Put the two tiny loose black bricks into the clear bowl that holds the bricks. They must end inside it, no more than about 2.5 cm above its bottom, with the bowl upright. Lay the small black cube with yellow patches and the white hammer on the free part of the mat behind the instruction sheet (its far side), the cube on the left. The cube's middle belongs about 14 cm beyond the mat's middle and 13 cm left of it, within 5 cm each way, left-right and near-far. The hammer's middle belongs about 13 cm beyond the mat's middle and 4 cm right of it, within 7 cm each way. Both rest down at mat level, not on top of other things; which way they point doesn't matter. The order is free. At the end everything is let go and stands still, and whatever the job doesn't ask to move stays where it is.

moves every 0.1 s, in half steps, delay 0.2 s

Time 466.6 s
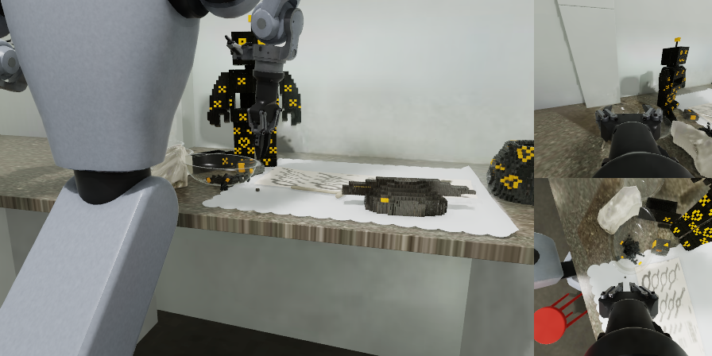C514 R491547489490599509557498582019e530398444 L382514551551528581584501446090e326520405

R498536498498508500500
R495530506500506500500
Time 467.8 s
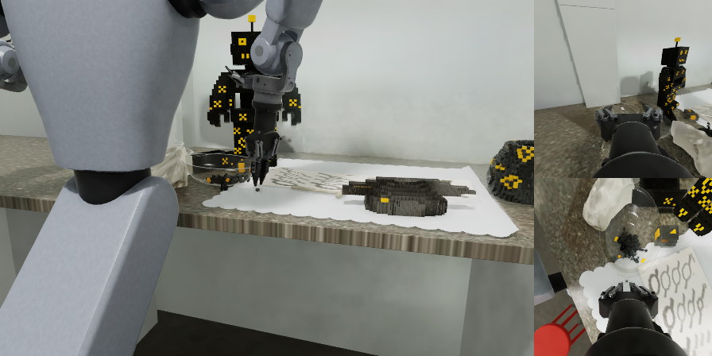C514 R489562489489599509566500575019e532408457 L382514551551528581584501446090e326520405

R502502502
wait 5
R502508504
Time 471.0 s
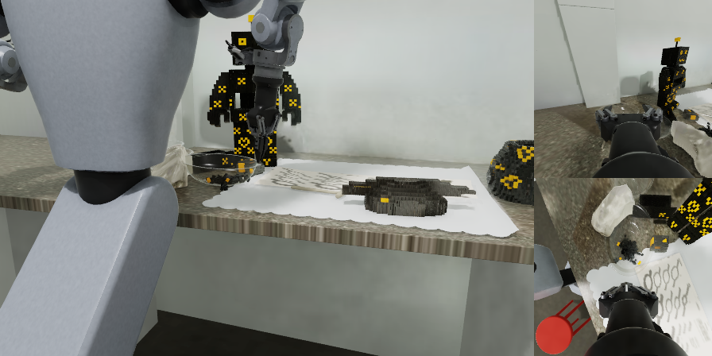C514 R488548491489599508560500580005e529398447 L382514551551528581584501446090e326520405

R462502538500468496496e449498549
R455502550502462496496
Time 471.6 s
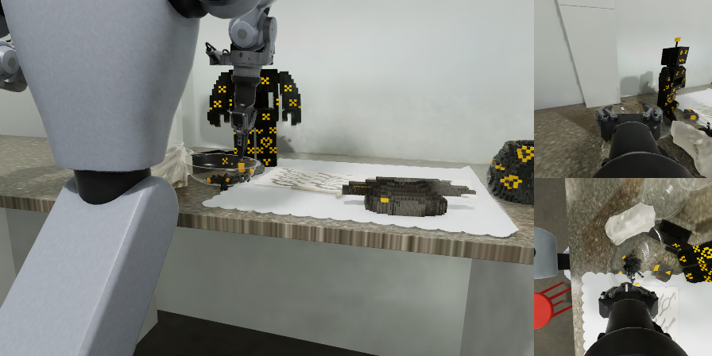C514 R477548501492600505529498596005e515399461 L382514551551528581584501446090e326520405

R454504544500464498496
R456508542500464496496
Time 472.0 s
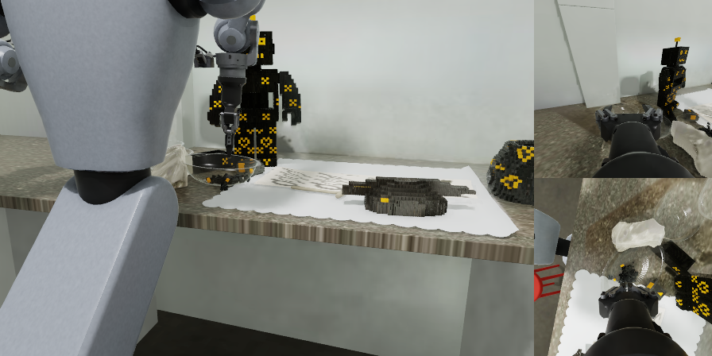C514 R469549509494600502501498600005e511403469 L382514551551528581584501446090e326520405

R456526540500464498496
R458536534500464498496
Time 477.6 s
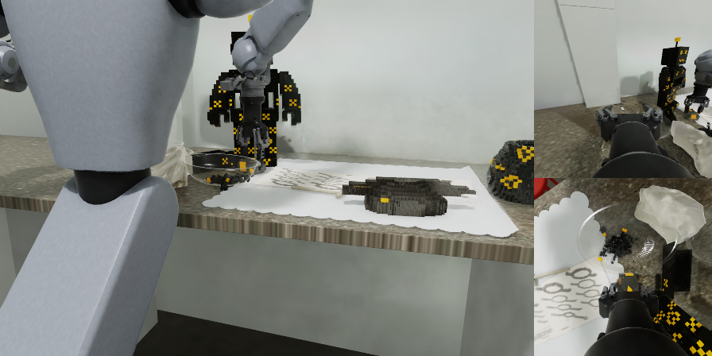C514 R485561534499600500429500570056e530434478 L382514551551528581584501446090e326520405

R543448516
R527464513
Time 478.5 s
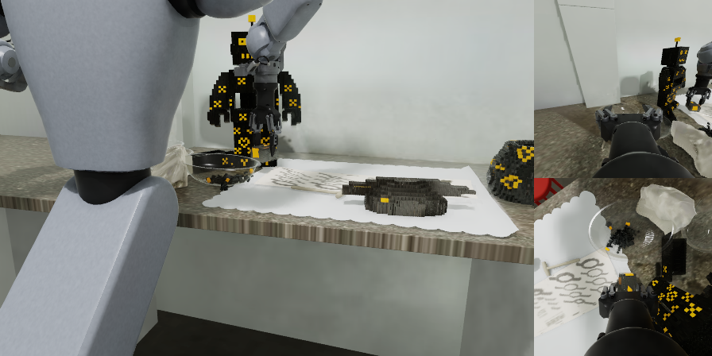C514 R495553536499600500432499574056e535431473 L382514551551528581584501446090e326520405

R566496498500530500490
R560496500500524498490
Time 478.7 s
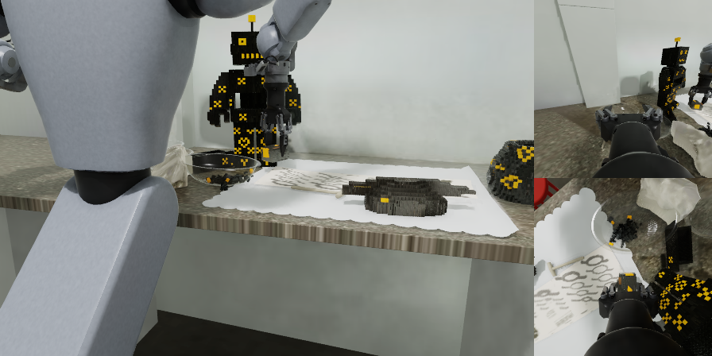C514 R502553536499600500440499580056e538431469 L382514551551528581584501446090e326520405

R556496503500524500490
R564496508502530500490
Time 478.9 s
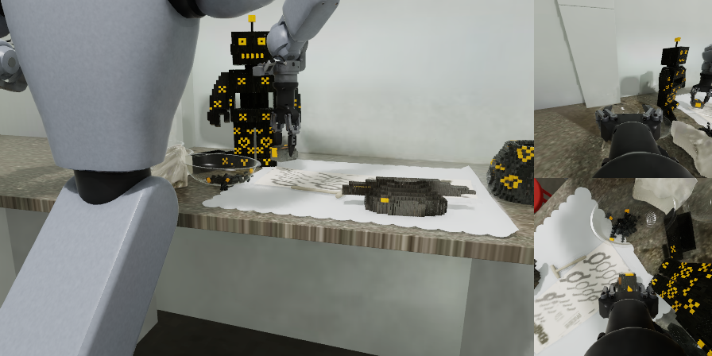C514 R508553536499600500447500585056e540431468 L382514551551528581584501446090e326520405

R556498507502524498490
R549502513500522500490
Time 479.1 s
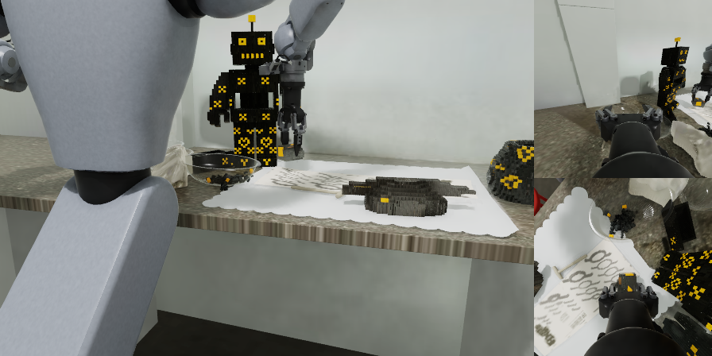C514 R516552537499600501457499590056e542432466 L382514551551528581584501446090e326520405

R556504524498528500490
R554504523500524500490
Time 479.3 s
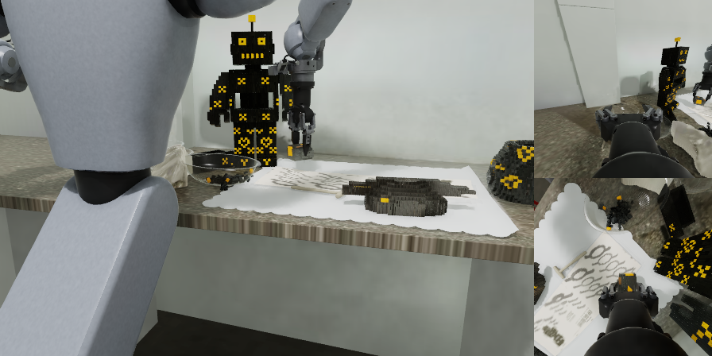C514 R519552537500600501462499592056e543432465 L382514551551528581584501446090e326520405

R547510533500520500490
R548516543500524500490
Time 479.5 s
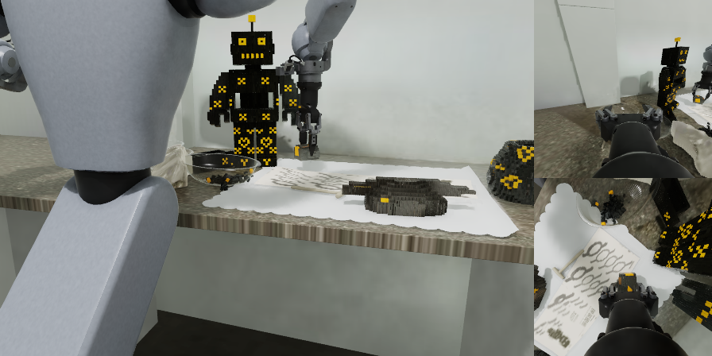C514 R524553540499600500471499596056e544434465 L382514551551528581584501446090e326520405

R538512538502518498490
R525516531502508498490
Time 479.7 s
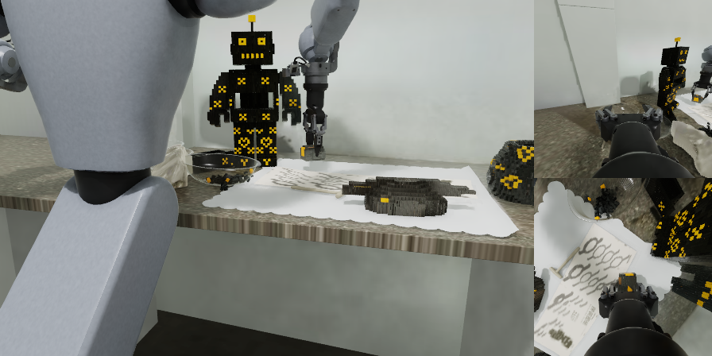C514 R529554543499600500478500598056e543436467 L382514551551528581584501446090e326520405

R517524530
R512526523
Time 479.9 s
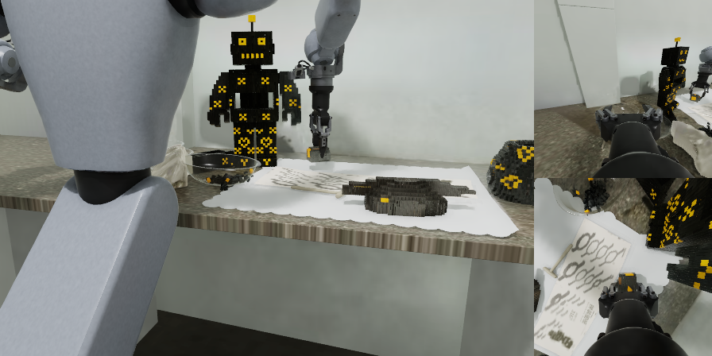C514 R532555546500600501484499599056e542439469 L382514551551528581584501446090e326520405

R508522517
R503516510
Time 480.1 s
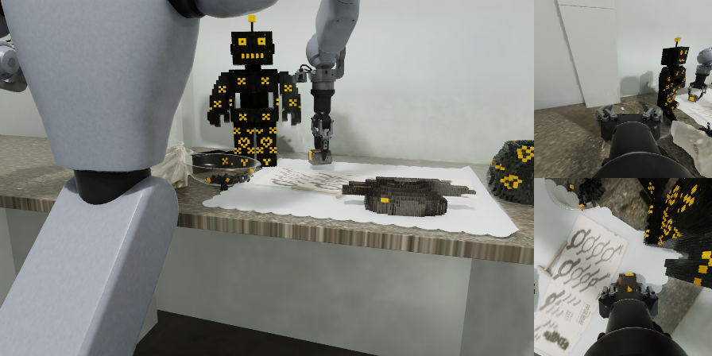C514 R534558549500600501484499599056e541441471 L382514551551528581584501446090e326520405

R499512508
R499506506500502500520
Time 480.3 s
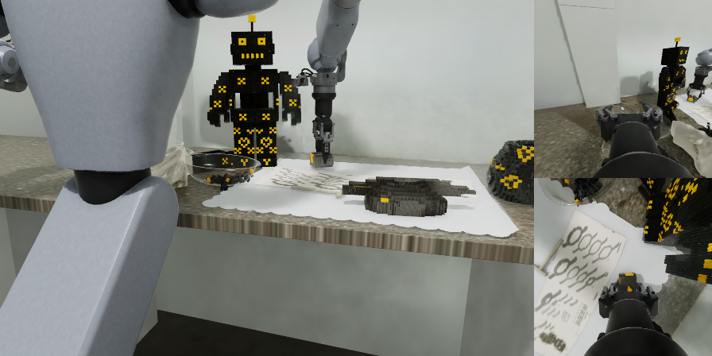C514 R535561550500600501484499599056e540443472 L382514551551528581584501446090e326520405

R498502504500502500520
R500482502500500500516
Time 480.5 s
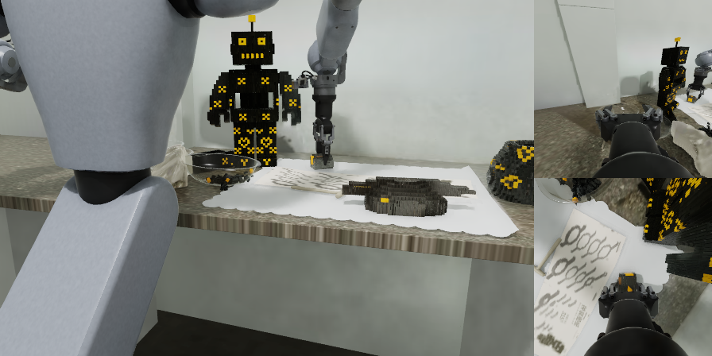C514 R535562550500600501484499599057e540444473 L382514551551528581584501446090e326520405

R498466502
R496438498
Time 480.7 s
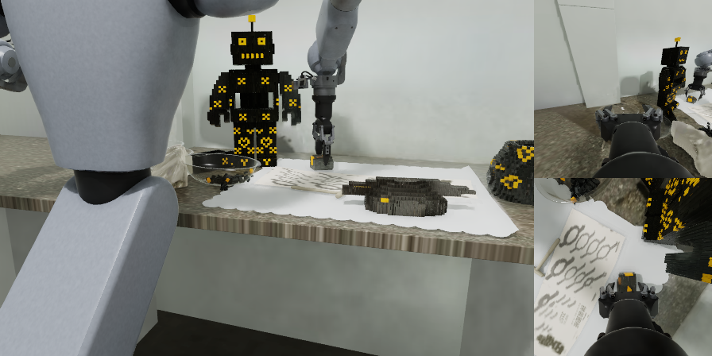C514 R535561551500600500485500599072e540444473 L382514551551528581584501446090e326520405

R495422489
R496448496
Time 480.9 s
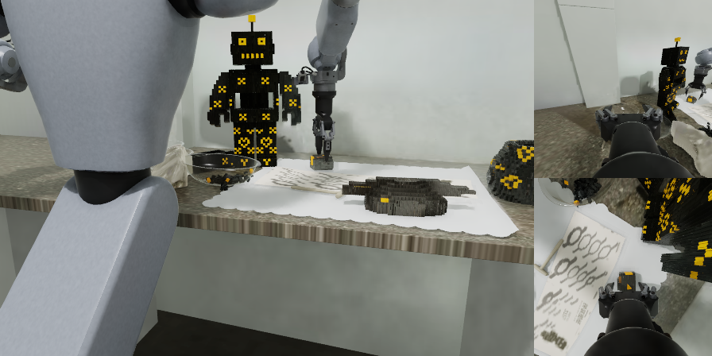C514 R535557550500600500485500599074e540441472 L382514551551528581584501446090e326520405

R496484500
R496502496
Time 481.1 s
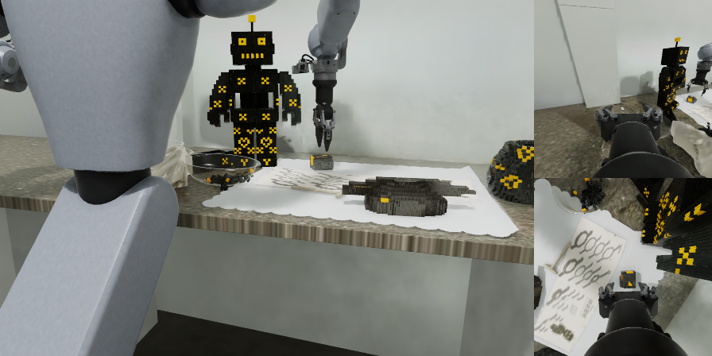C514 R535550550500600501485499599074e541438470 L382514551551528581584501446090e326520405

hold
hold
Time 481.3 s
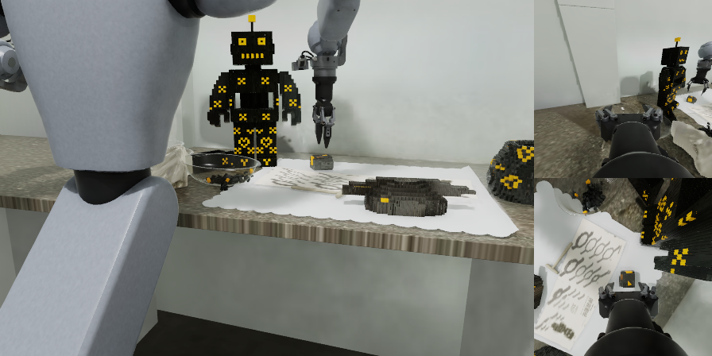C514 R535549550500600501484499599074e541437469 L382514551551528581584501446090e326520405

hold
R497496472500504502500
R494490443500508502500
R493492429500514500500
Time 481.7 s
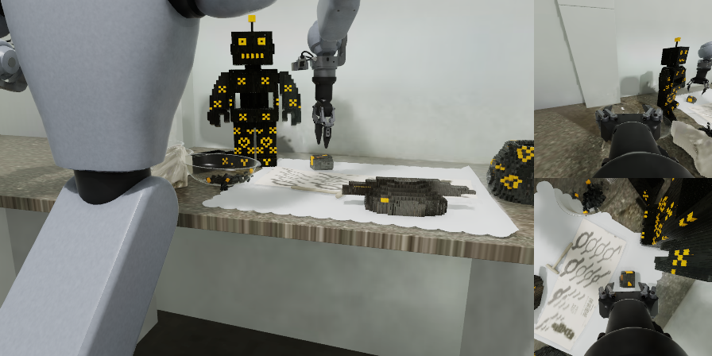C514 R534549549500600501485499599074e542436468 L382514551551528581584501446090e326520405

R487498426500518500500
R485502424500520500500
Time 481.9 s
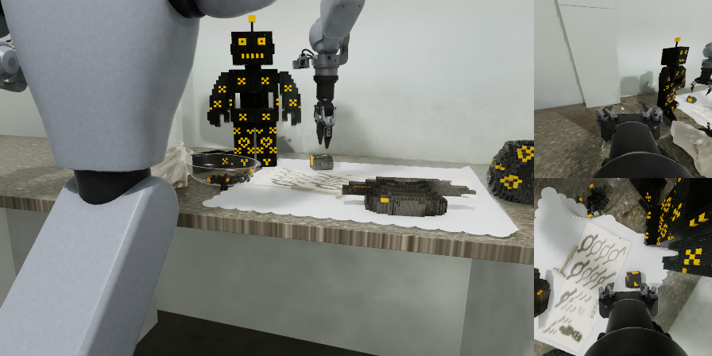C514 R534548542500600501490499599074e545434463 L382514551551528581584501446090e326520405

R487504426500522500460
R487506426500522502460
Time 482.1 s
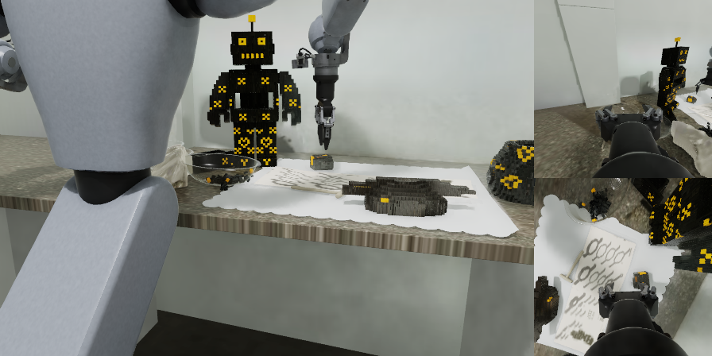C514 R534548535500600501498499600074e549432457 L382514551551528581584501446090e326520405

R489506433500520502465
R489506433500522500484
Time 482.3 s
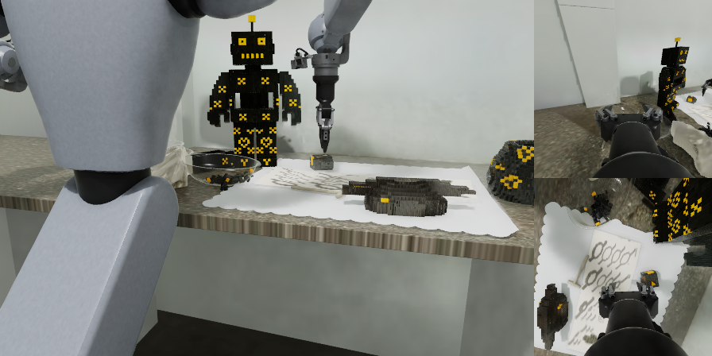C514 R533549528500600501507499600054e552431452 L382514551551528581584501446090e326520405

R489506431500524500494
R490506435498522502500
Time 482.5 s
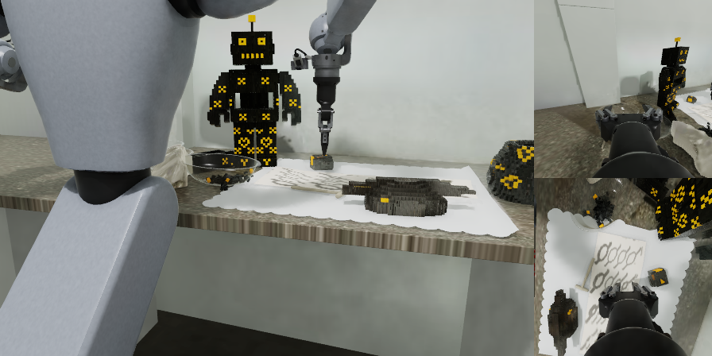C514 R532549519500600501518499598030e555431444 L382514551551528581584501446090e326520405

R488506437500522502500e512490455
R489504433500524500500e511488449
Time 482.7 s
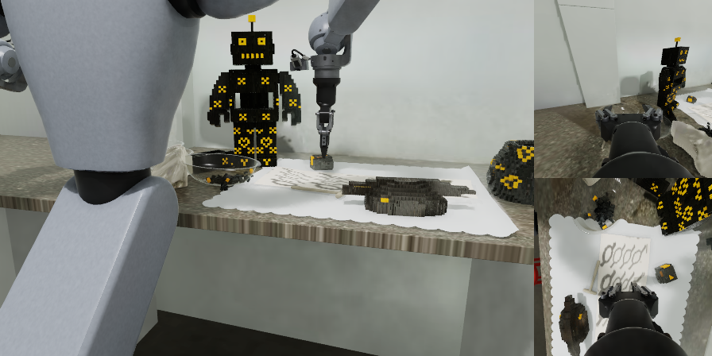C514 R531550514500600501524499597029e557431440 L382514551551528581584501446090e326520405

R493506429498522500500
R491512433500520500500
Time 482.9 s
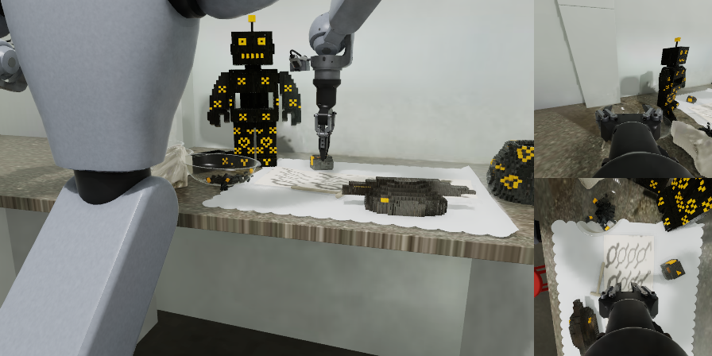C514 R530551508500600501533499594029e558431435 L382514551551528581584501446090e326520405

R490514435500518500500
R488514441500514502500e493470471
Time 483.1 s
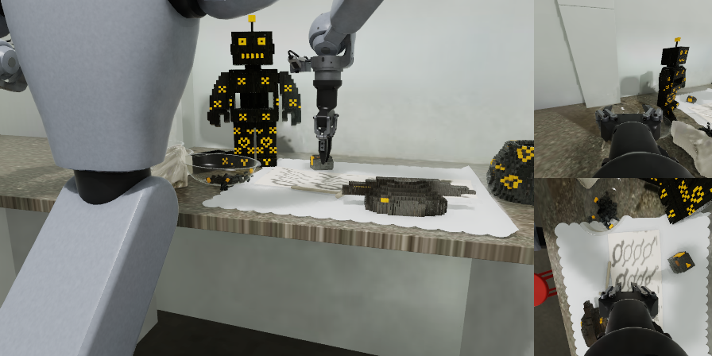C514 R530552499501600501543499590029e560431428 L382514551551528581584501446090e326520405

R494508461500510500500e487462489
R501510470
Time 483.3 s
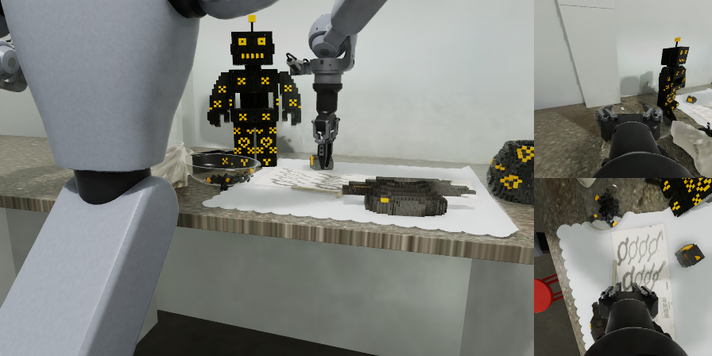C514 R529553494499600501547500588029e561431425 L382514551551528581584501446090e326520405

R499516474500502498500
R498516476500504500500e492482499
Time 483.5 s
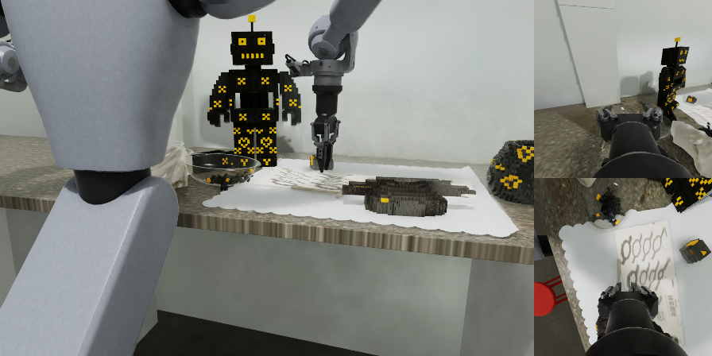C514 R528554490500600500550500587029e560428424 L382514551551528581584501446090e326520405

R496512480e487472507
R503508486
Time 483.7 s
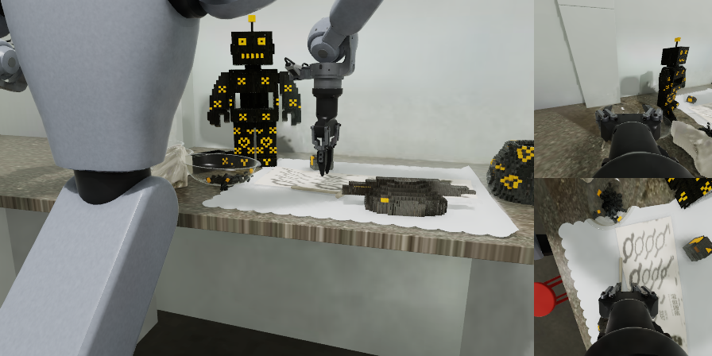C514 R528556488499600500551500586029e559427423 L382514551551528581584501446090e326520405

R499508488
R499510492e484474517
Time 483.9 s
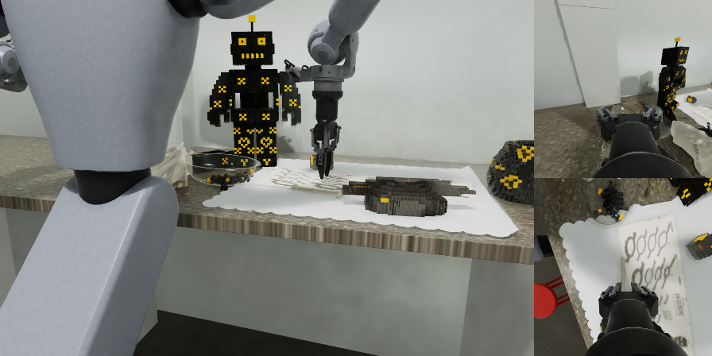C514 R528557486500600500551500586029e559425424 L382514551551528581584501446090e326520405

R499512492e479466526
R505510490
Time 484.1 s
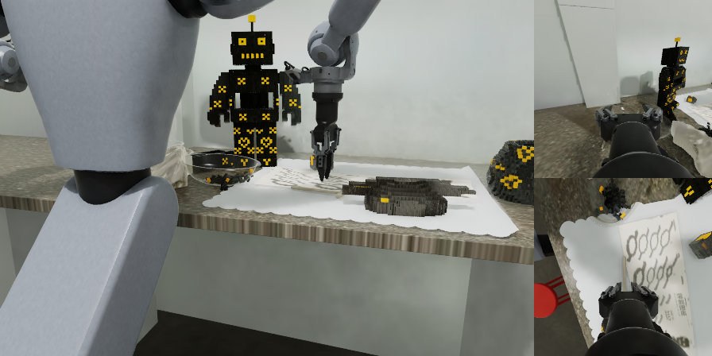C514 R527558485499600500552500586029e558425424 L382514551551528581584501446090e326520405

R503508492
Re486482515
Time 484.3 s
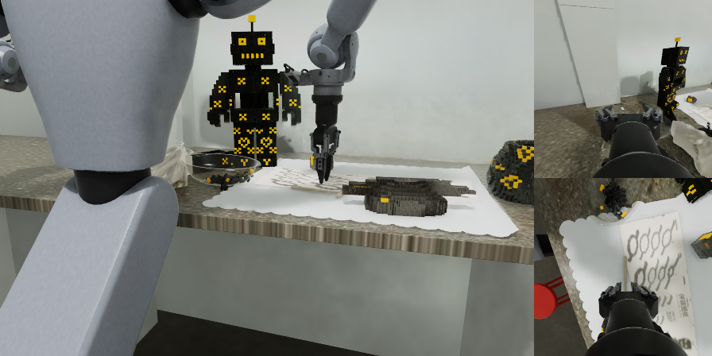C514 R528559484500600500551500586029e556422427 L382514551551528581584501446090e326520405

Re486480515
hold
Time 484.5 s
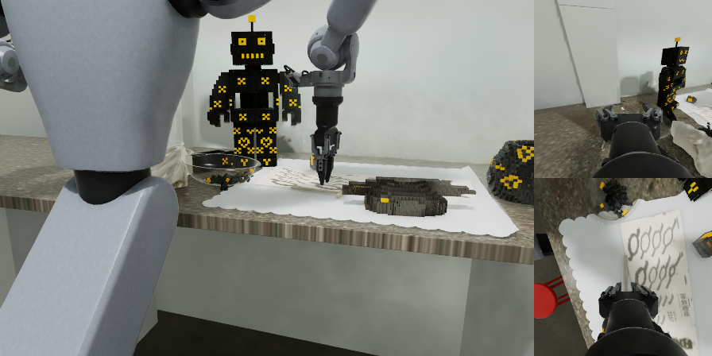C514 R528560484500600500551500586029e556421427 L382514551551528581584501446090e326520405

hold
hold
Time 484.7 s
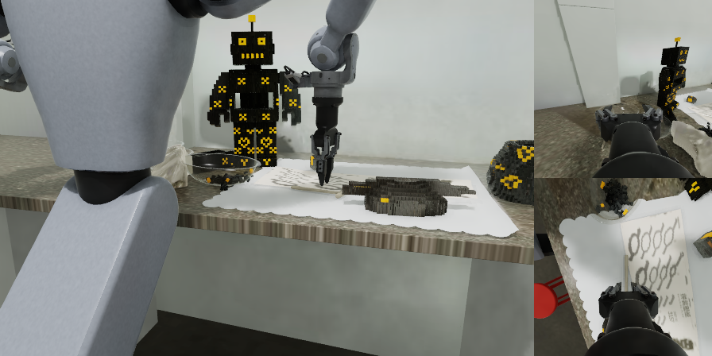C514 R528560484500600500551500586029e555419429 L382514551551528581584501446090e326520405

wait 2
R500512502
R500524504
R500526500e482490540
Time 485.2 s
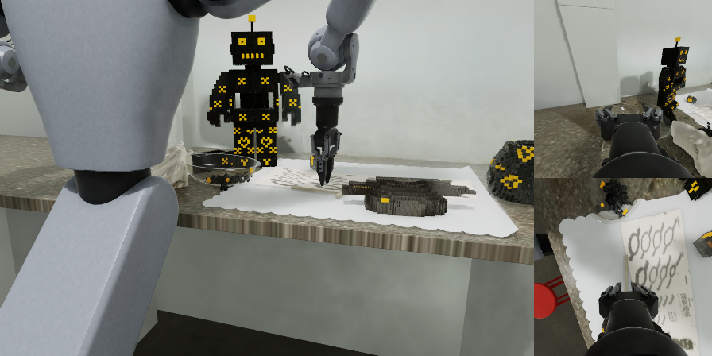C514 R528560484500600501551500586029e555420429 L382514551551528581584501446090e326520405

R502522502e473478546
R508514497498500498472
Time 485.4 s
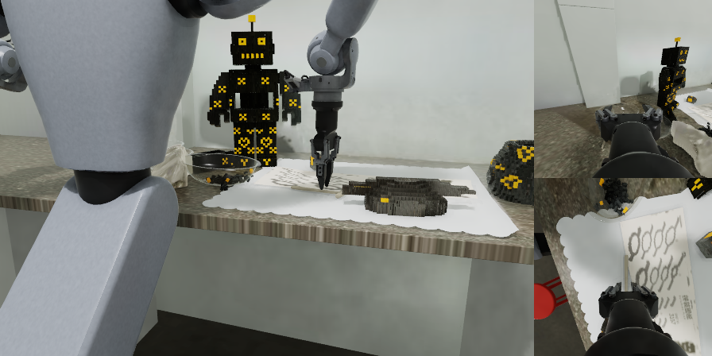C514 R527563485499600501551500586029e554419433 L382514551551528581584501446090e326520405

R507506495498502498472
R502502498500502500483e478478524
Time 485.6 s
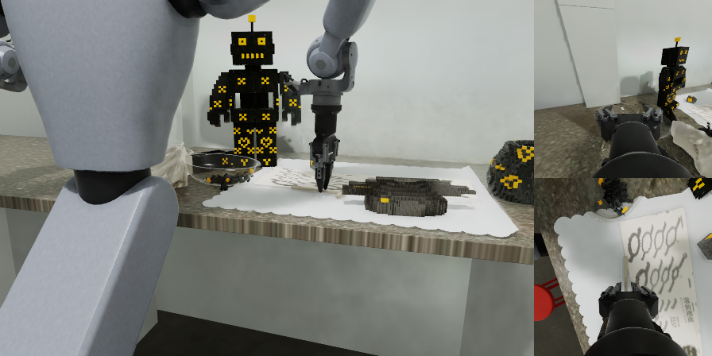C514 R527564485500600501551499586023e552418435 L382514551551528581584501446090e326520405

R502500500500500500492e471472529
R506488499500500498492
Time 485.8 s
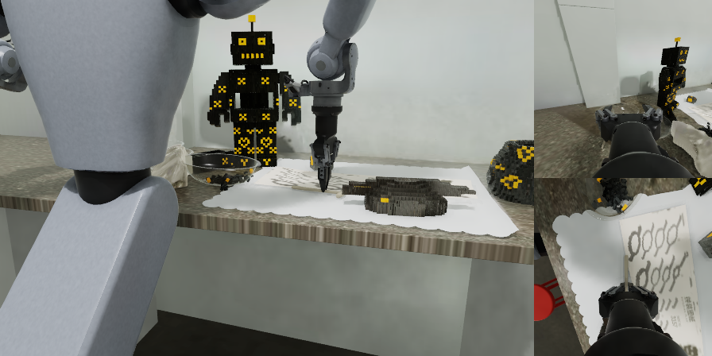C514 R527565485500600501552499586009e551417437 L382514551551528581584501446090e326520405

R504478500500500498492
R501460512e466458503
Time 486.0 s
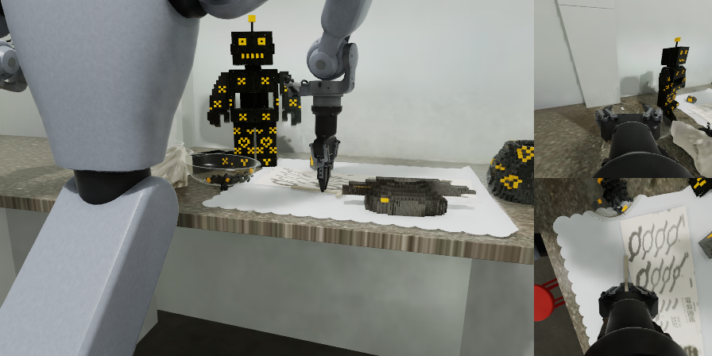C514 R528564485500600501551499586009e548415439 L382514551551528581584501446090e326520405

R506448521e457448506
R510466517
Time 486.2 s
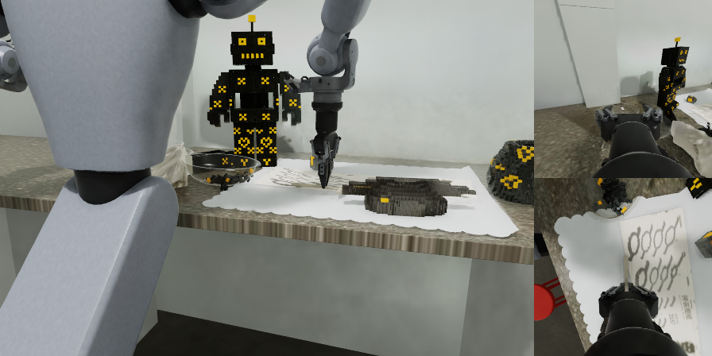C514 R527561485500600500551500586009e546411438 L382514551551528581584501446090e326520405

R507490509
hold
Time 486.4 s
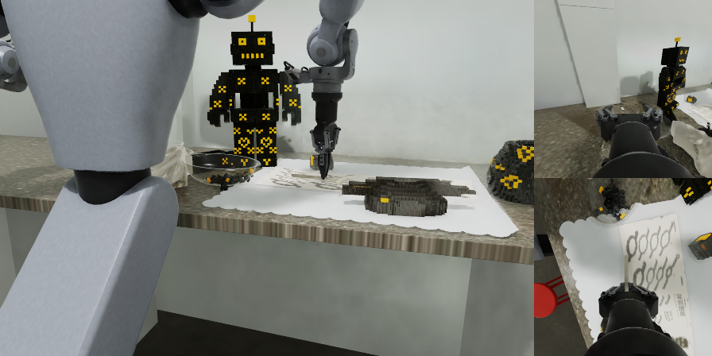C514 R528557487500600501551499586009e544409438 L382514551551528581584501446090e326520405

hold
hold
